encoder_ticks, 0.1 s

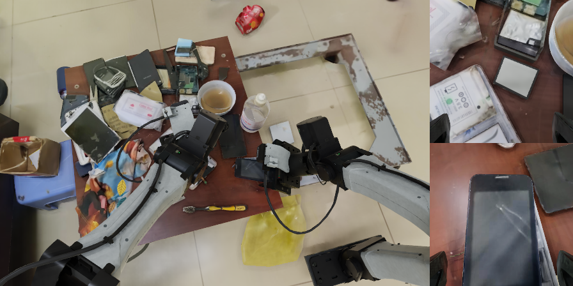R joints 10 89 37 -16 -34 -52, 276 -170 44, 22 60 -77, 93 -37 -2, 84. L joints -45 119 88 -30 -26 -44, 409 12 93, 63 1 -78, 9 -99 7, 78. Camera 146 12 768, 31 -9 -95, -25 -97 1
2157,3058,2469,1870,1664,1461,84,1542,3406,3053,1712,1748,1546,78

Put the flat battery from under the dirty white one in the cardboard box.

2161,3077,2469,1873,1685,1471,85,1578,3380,2990,1800,1876,1829,78
